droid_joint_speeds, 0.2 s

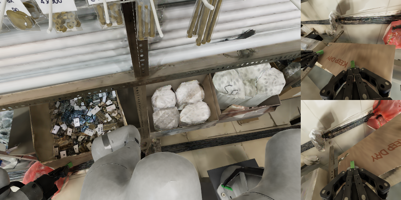R joints -88 -67 147 -101 -109 187 30, 274 146 114, 43 14 -89, 24 94 26, 0. L joints -68 -86 145 -129 -136 190 50, 252 381 117, 53 -51 -68, 16 84 -51, 0. Camera 100 -10 1002, 43 -10 -90, -22 -98 0

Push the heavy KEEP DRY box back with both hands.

[0.15, 0.00, 0.02, -0.13, 0.14, 0.21, -0.05, 1.00, 0.33, -0.07, 0.18, 0.00, 0.19, 0.38, 0.11, 1.00]
